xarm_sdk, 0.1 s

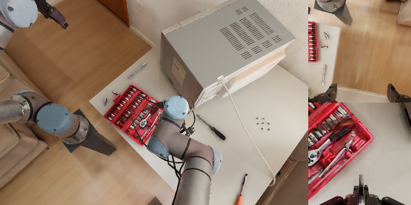R 343 -18 71, 0 0 -100, 84 -54 -1, 11. L 250 534 374, 18 4 -98, -22 97 0, 88. Camera 160 -116 928, 24 26 -93, 74 -67 0
right.set_servo_cartesian([343.3, -17.7, 71.3, -179.7, -0.1, 57.6])
right.set_gripper_position(105)
left.set_servo_cartesian([249.5, 533.5, 374.4, 180.0, 10.4, -167.0])
left.set_gripper_position(850)

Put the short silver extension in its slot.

right.set_servo_cartesian([261.7, 49.2, 71.4, -179.7, 0.0, 31.6])
right.set_gripper_position(0)
left.set_servo_cartesian([249.6, 533.6, 374.4, 180.0, 10.5, -167.0])
left.set_gripper_position(848)
